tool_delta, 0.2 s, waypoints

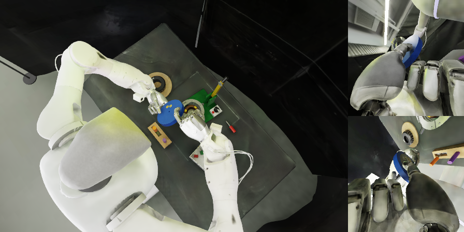R 21 821 221, -26 55 79, 51 77 -37, 33, tips -51 -75 199, -47 -115 198, -27 -77 97, -7 -79 92, 11 -87 82. L -75 896 233, 11 -53 -84, 55 74 -39, 18, tips -45 80 193, -46 106 193, -27 78 99, -5 80 94, 13 85 84. Camera 1119, -2 97 24, 100 2 0

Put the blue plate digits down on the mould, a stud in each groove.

R517513483494503511507t500501500i499498501 L504528485482483495482t500500500r500500500
